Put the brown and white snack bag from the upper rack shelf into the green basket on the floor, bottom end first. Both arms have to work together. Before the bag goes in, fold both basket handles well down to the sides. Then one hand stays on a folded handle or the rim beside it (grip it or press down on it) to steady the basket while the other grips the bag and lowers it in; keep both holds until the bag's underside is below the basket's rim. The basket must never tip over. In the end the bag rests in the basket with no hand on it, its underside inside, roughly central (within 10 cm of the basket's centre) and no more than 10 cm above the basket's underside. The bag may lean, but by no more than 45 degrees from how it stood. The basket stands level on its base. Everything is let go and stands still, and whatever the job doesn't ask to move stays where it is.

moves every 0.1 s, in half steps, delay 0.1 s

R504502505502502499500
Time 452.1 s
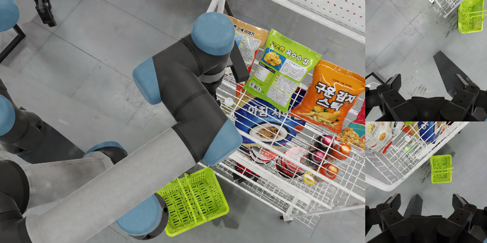C573 R512705329499600500530501405085 L407708394497600497526498404085

R517506521504508498500
R531514543508518494500
R546520564513528494500
R557526582518536491500
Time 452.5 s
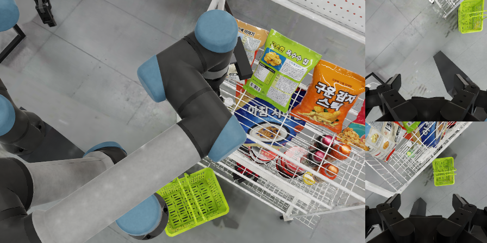C573 R516706334502600504523503403085 L407708394497600497526498404085

R563532594522542494500
R563536605525544492500
R561540609527546496500
R554540609530544497500
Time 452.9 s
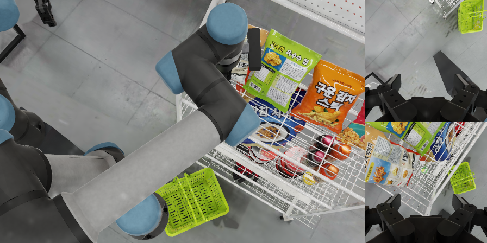C573 R528711352510598517498517402085 L407708394497600497526498404085

R547540604529544501500
R537538596530540503500
R529536584527534505500
R519532568522528505500
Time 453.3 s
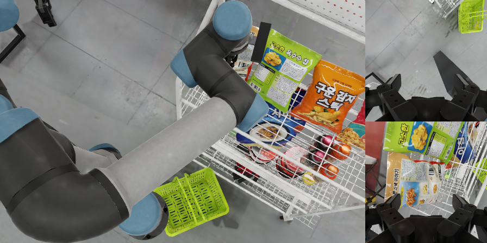C573 R537716371517593532472536411085 L407708394497600497526498404085

R512526552516520506500
R504520531511514504500
R500514513504506503500
R496510502
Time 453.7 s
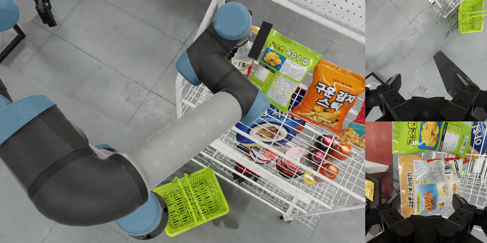C573 R539720380520590540461544419085 L407708394497600497526498404085

R497506499
R497506499
R497506499
R497506499
R497506499
R497506499
R497504499
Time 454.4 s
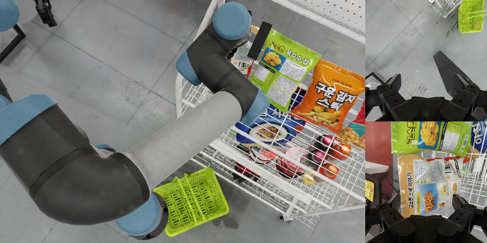C573 R539720380520590539461544419085 L407708394497600497526498404085

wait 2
L505504502
L520518508499506498500
L541538516499512498500
L563562521496520497500
L577584523496524497500
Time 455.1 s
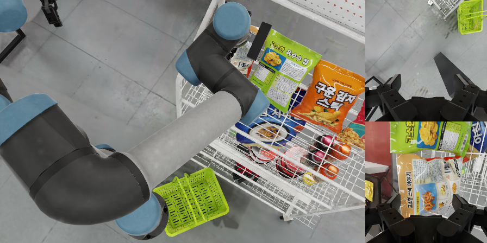C573 R539721380520590539460544419085 L412712396498600497522497402085

L588604522494530496500
L594622520496532495500
L595638514495536494500
L590652508495540494500
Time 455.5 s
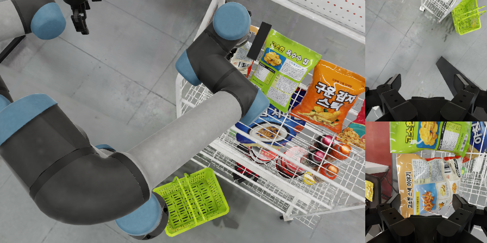C573 R539721380520590539460544419085 L428731401500600494503494400085

L581660499493542494500
L570664489495542494500
L556664478494542492500
L544662470494542492500
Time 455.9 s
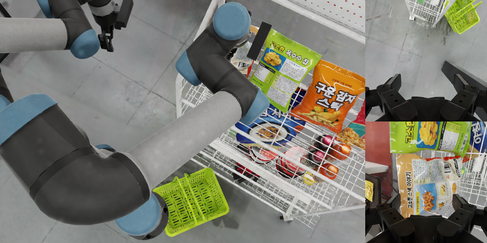C573 R539721380520590539460544419085 L445764400504599491473492404085

L529654464495542494500
L516642459497540493500
L503628459497536493500
L495612461495532494500
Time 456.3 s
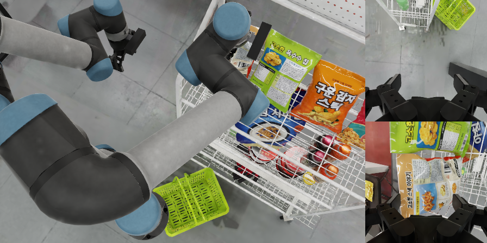C573 R539721380520590539460544419085 L449787395506599487452492413085

L491594462496528495500
L488572466497524495500
L487554473498516496500
L490532483499510498500
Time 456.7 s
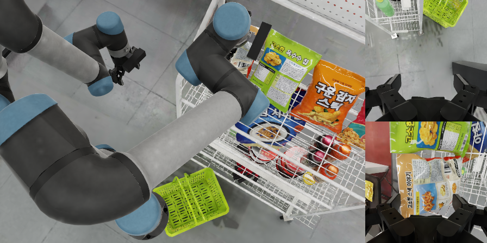C573 R539721380520590539460544419085 L448803389508598484437492422085

L493516490
L496504495
L496502497
L496502497
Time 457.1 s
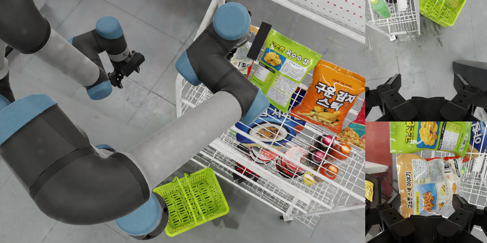C573 R539721380520590539460544419085 L448806387508598484435493424085

L496502497
L496502497
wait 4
L504506500
L516520497499506498500
L532540493502514495500
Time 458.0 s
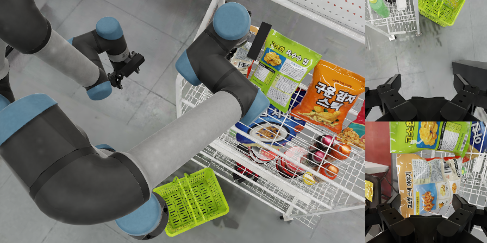C573 R539721380520590539460544419085 L448807387507598484435492425085

L549564488503522492500
L561586480504528489500
L566606471503532488500
L565622460504536485500
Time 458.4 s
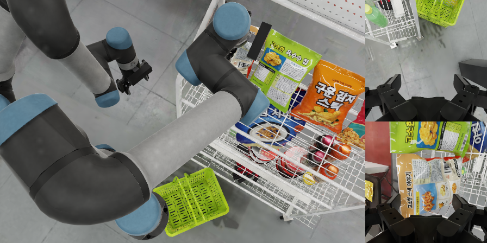C573 R539721380520590539460544419085 L456819384510598484424497435085

L559636452506540484500
L546646443506542484500
L529654435506544484500
L511656430505544482500
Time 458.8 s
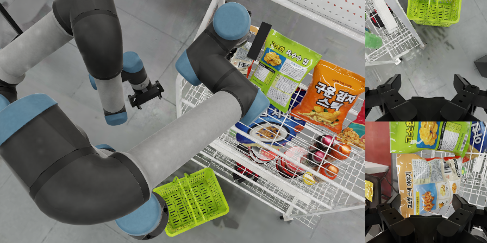C573 R539721380520590539460544419085 L466845375516597484411507456085

L492650428507544481500
L475642430505542482500
L462630434506538484500
L452614441505534487500
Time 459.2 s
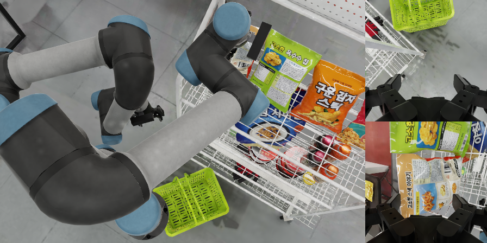C573 R539721380520590539460544419085 L463875360523596482403520485085

L446594448505530487500
L450576460504526489500
L459556471503520492500
L476532483502512495500
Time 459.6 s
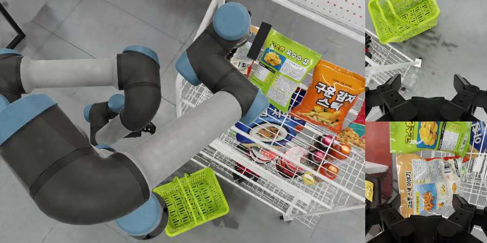C573 R539721380520590539460544419085 L453890352526595480404527502085

L490512494
L501504497
L504502500
hold
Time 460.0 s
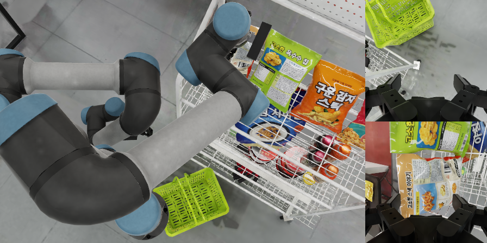C573 R539721380520590539460544419085 L452892351527594480404528504085

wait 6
L504504498
L514518496499502498500
L527538492499506494500
L540558486500510491500
L550576479498514487500
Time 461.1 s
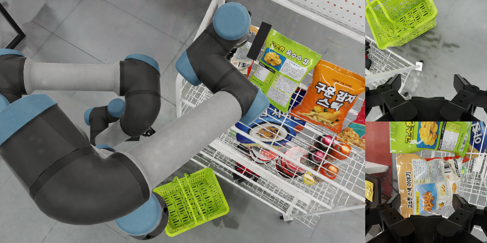C573 R539721380520590539460544419085 L456896350529593479405531506085

L559588474499516485500
L563598470499518483500
L565602465500520482500
L565604460498522481500
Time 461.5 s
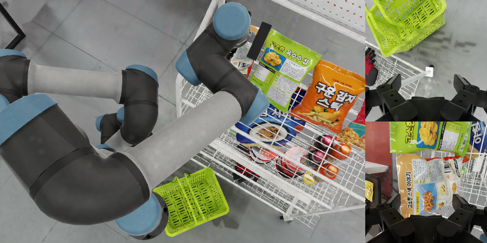C573 R539721380520590539460544419085 L467912346536590475410540516085

L563602457499522480500
L561598456499522480500
L555592454500524478500
L548584453500524478500
